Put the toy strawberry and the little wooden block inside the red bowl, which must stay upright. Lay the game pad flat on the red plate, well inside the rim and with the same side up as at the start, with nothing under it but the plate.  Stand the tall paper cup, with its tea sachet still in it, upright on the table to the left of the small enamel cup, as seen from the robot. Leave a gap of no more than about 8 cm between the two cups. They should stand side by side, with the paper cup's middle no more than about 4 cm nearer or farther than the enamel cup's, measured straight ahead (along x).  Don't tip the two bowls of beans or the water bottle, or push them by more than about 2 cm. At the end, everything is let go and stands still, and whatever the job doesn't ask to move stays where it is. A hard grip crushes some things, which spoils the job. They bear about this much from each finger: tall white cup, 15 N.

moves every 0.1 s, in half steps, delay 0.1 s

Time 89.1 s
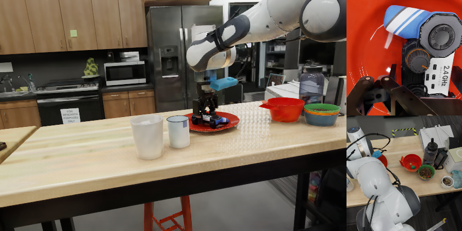C515 R530574485500600500431500428077e593486384

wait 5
R501474497
R501450497
R506414493
R509386487
R516376477
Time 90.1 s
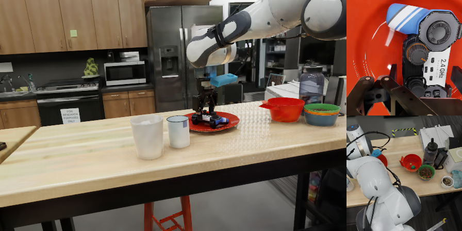C515 R530569486499600501431500428077e593485383

R520378473
R518416476
R514454483
R510484489496500495500
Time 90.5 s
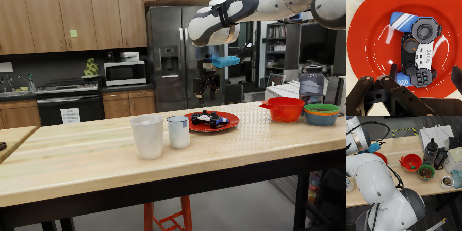C515 R531552483498600502431500428077e596481380

R508500494496500495500
R506502495496500495500
R507502497496500495500
R506500499
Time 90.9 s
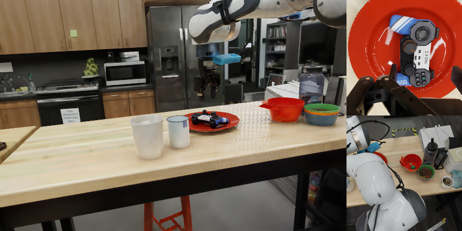C515 R532551482498600501431499428077e596480379

R503498503
R500498504
R498498505
R498498505
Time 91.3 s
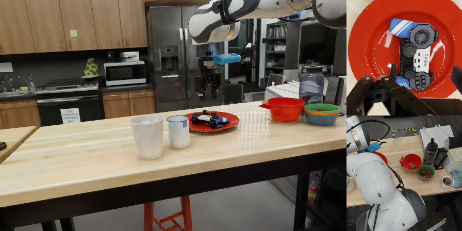C515 R532552482499600499431499428077e596481379

R500500504
hold
hold
hold
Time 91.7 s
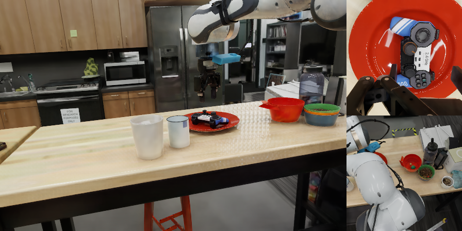C515 R532552482500600499431499428077e596481380

hold
hold
hold
hold
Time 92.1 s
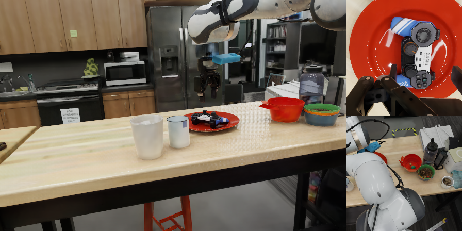C515 R532552482500600499431500428077e596481380

hold
hold
hold
hold
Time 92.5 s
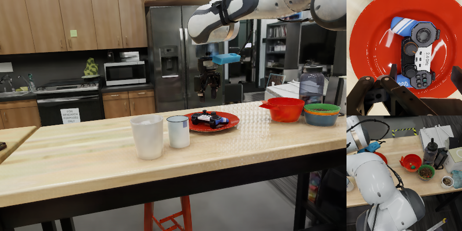C515 R532552482500600500431500428077e596481380

hold
hold
hold
hold
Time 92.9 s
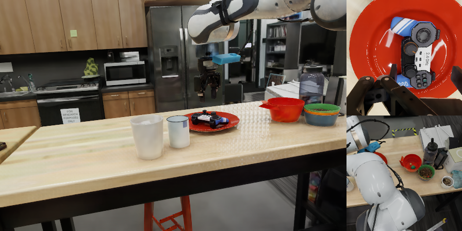C515 R532552482500600500431500428077e596481380

done
